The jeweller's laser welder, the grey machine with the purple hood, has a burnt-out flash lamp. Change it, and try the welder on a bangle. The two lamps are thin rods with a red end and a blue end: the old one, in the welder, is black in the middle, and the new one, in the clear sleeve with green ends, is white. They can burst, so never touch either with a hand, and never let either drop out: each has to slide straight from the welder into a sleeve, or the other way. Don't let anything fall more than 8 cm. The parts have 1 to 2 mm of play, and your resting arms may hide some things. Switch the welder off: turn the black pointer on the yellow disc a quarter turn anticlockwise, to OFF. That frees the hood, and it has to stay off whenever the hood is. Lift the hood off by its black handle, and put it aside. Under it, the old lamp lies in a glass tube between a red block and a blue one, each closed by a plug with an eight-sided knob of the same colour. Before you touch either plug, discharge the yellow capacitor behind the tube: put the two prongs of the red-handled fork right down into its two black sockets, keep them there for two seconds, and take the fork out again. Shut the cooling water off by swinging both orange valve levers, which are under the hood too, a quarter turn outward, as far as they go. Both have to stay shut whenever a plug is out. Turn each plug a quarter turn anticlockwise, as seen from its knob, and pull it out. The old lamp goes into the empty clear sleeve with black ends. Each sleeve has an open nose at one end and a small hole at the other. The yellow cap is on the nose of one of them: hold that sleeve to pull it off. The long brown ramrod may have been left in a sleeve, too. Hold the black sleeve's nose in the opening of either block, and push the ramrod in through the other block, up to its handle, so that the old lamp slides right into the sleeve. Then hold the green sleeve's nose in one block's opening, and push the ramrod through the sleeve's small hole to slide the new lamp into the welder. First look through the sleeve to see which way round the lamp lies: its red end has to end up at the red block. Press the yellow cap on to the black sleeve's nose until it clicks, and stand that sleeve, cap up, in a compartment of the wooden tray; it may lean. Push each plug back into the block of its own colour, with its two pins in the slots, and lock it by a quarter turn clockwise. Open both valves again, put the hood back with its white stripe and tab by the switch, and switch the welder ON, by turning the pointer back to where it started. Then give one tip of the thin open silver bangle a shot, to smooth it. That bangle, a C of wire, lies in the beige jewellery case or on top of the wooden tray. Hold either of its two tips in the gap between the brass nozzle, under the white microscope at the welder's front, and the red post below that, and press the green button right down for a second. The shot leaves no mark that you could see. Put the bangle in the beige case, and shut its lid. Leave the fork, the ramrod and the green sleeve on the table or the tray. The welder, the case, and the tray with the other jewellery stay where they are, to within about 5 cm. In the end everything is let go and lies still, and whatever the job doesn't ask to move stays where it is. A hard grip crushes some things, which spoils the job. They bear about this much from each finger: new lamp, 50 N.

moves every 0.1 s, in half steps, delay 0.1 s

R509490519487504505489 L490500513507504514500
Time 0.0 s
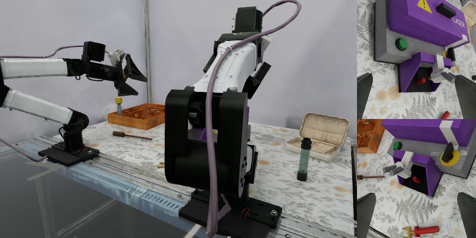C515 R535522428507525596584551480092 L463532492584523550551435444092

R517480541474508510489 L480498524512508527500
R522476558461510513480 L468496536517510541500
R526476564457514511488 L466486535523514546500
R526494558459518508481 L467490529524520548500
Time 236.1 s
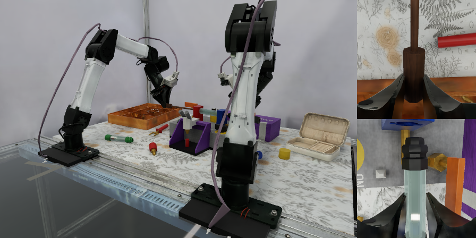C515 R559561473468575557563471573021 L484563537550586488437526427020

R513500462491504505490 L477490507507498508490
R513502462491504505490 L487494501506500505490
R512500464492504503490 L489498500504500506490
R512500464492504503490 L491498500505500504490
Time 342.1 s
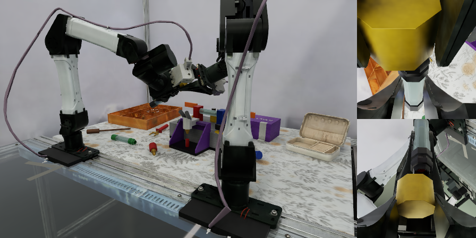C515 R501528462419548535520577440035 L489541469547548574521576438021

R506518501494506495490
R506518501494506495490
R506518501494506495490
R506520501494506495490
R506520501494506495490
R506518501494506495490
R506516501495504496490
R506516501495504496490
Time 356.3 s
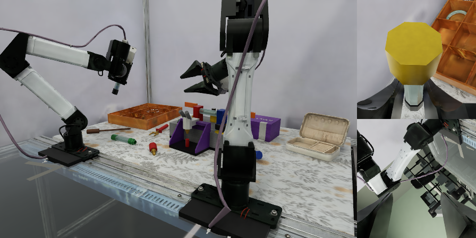C515 R505527460422551535521575438054 L433530525486513598592538508021

L496514566511492476490
L498512567513494475490
L496510571515492472490
L489516587517486468490
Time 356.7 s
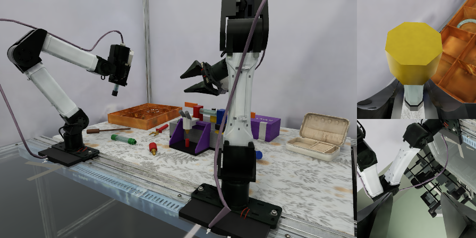C515 R505527460422551535521575438054 L429532535477511597593531518021

L490514570512490473490
L496508573516492470490
L500496577522492466490
L495496594524486462490
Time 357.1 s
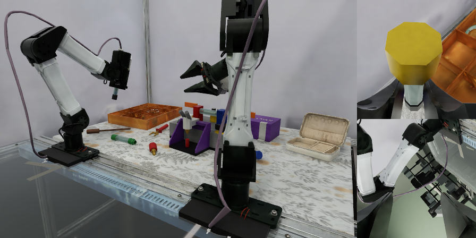C515 R505527460422551535521575438054 L425538545469513594593525527021

L498492578520490470490
L502496578522490470490
L503496576523490469490
L501504584522488470490
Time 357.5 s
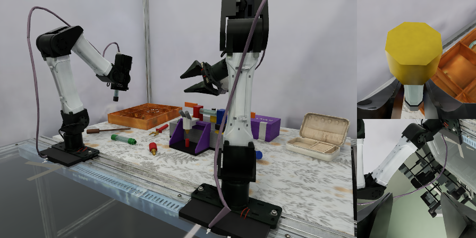C515 R505527460422551535521575438054 L422542555461513591592516537021

L497508575519488473490
L498508558517492477490
L501504547515494481490
L502502540515496482490
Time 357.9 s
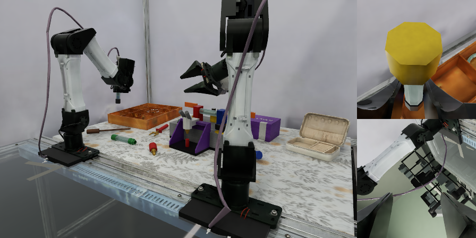C515 R505528460422551535521575438054 L421547564456514589590510543021

L501504538511496485490
L500502533510496487490
L499500530510496487490
L501500527509498489490
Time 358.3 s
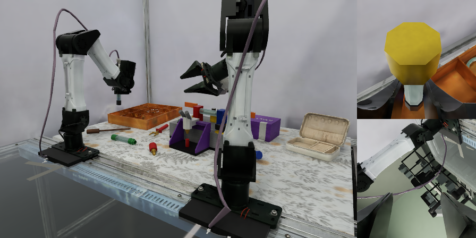C515 R505528460422551535521575437054 L421549567454515587589507546021

L499504526509496489490
L497506525509496491490
L498502523509498491490
L498494519509498491490
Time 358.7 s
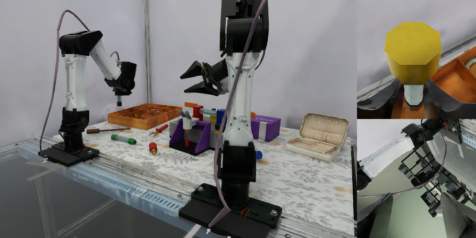C515 R505528460422551535521575437054 L420552569453516587588506547021

L499488517511498490490
L502486516510500492490
L502488516510500492490
L501490513510500493490
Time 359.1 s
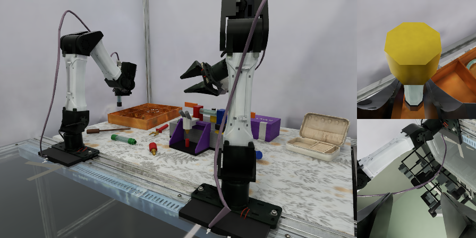C515 R505528460422551535521575437054 L420552570452516586588506547021

L501490513510500493490
L501490513510500493490
L501490513510500493490
L501490513510500493490
L501490513508500493490
L501494512507500494490
L505494509504502495490
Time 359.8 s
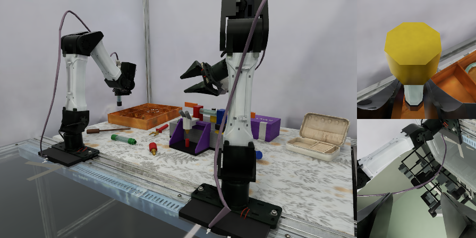C515 R505528460422551535521575437054 L420551571452515586588503548021

L506496505
L505498504
L505498504
L505498504
L505498504
L505498504
L505498504
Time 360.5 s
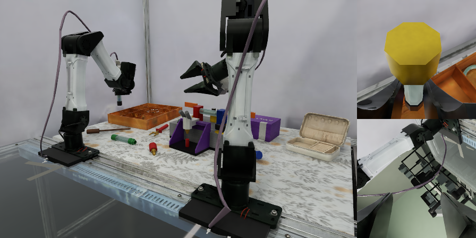C515 R505528460422551535521575437054 L420551571452514587588502548021

L504498502
hold
hold
hold
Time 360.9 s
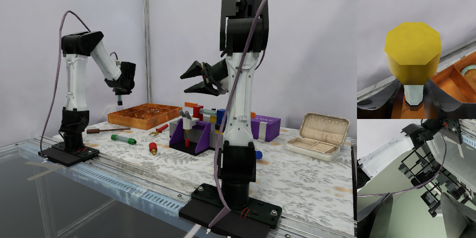C515 R505528460422551535521575437054 L420551571453514587588501547021

L500518500499496497490
L500534500498494495490
L501550498496494494490
L497554497496492494490
L496552494500494496490
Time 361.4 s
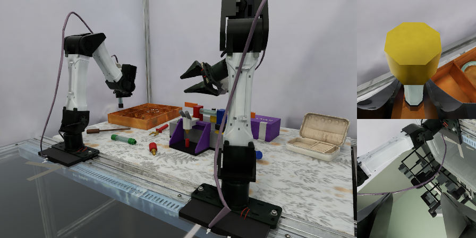C515 R505528460422551535521575437054 L421555572453516587588500548021

L494550493501494498490
L493540490
L491542487499494502490
L490540484499494502490
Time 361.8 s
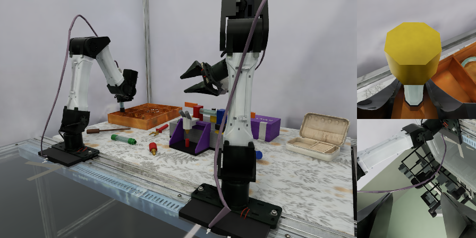C515 R505528460422551535521575437054 L421561573453517586587497549021

L488544483497494503490
L489550480491496505490
L488556477488498508490
L489560475483498508490
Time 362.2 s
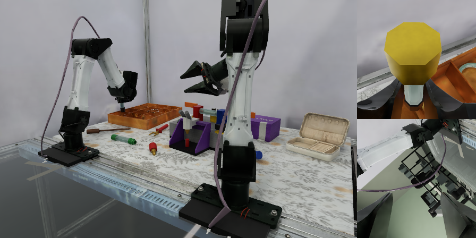C515 R505528460422551535521575437054 L421561574451513586586492550021

L490566474481500509490
L490572474478500510490
L491576472477500512490
L491576472475500511490
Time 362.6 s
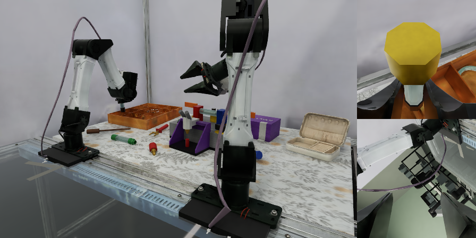C515 R505528460422551535521575437054 L421561575450511586585490551021

L489576471475502513490
L490576469473502512490
L490576469472502514490
L490576469472502514490
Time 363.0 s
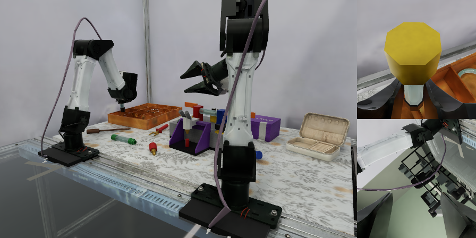C515 R505528460422551535521575437054 L421561575449510586585489552021

L490576469472502514490
L490576469470502513490
L492576470470502513490
L492576470470502513490
